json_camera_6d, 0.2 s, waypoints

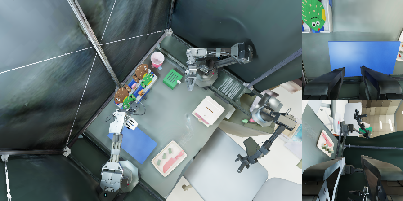R 236 -69 1251, 5 100 -4, -2 -4 -100, 29. L -144 142 1270, 6 30 95, 79 56 -23, 29. Camera 1511, -1 -22 -97
{"right": {"position": [0.236, -0.069, 1.251], "rotation": [0.999, -0.047, -0.020, -0.021, -0.038, -0.999], "gripper": 0.029}, "left": {"position": [-0.144, 0.142, 1.270], "rotation": [0.605, -0.769, 0.206, 0.794, 0.563, -0.230], "gripper": 0.029}}

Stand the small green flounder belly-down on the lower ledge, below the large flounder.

{"right": {"position": [0.236, -0.069, 1.250], "rotation": [0.999, -0.046, -0.017, -0.019, -0.038, -0.999], "gripper": 0.030}, "left": {"position": [-0.138, 0.169, 1.257], "rotation": [0.620, -0.762, 0.185, 0.782, 0.584, -0.216], "gripper": 0.030}}
